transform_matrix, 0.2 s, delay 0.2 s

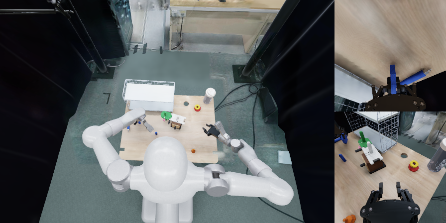R 369 -277 188, 63 61 -47, 70 -72 0, 33. L 450 263 61, 16 20 -97, -80 60 -1, 12. Camera -17 -4 1415, 38 2 -92, 3 -100 -1
right matrix: 0.341 0.698 0.630 0.369 0.330 -0.716 0.615 -0.277 0.880 -0.002 -0.475 0.188; gripper: 0.033
left matrix: -0.580 -0.800 0.156 0.450 -0.775 0.600 0.198 0.263 -0.252 -0.006 -0.968 0.061; gripper: 0.012

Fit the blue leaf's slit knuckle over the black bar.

right matrix: 0.340 0.698 0.630 0.369 0.330 -0.716 0.615 -0.277 0.880 -0.001 -0.474 0.188
left matrix: -0.577 -0.802 0.155 0.440 -0.777 0.598 0.198 0.252 -0.252 -0.006 -0.968 0.119; gripper: 0.000
